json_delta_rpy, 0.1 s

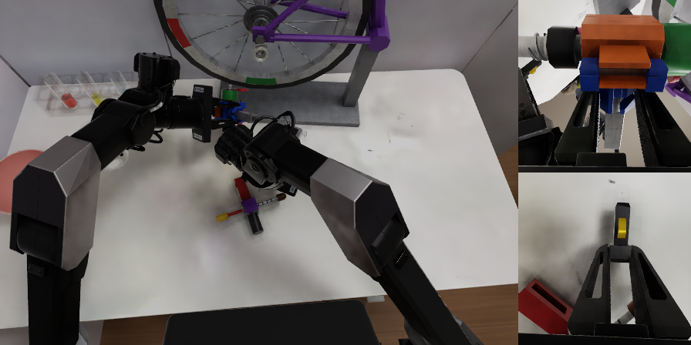R 375 -69 39, 34 -24 -91, -49 -87 5, 15. L 485 24 133, 29 -82 -50, 74 -13 66, 30. Camera 87 -3 696, 42 -3 -91, -7 -100 0

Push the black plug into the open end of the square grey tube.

{"right": {"position": {"x": -16.2, "y": -10.2, "z": 16.3}, "rotation": {"roll": 2.5, "pitch": 1.3, "yaw": 5.1}, "grip": 0.00}, "left": {"position": {"x": -8.6, "y": -22.6, "z": 1.0}, "rotation": {"roll": -0.5, "pitch": -5.9, "yaw": -4.5}, "grip": 0.00}}
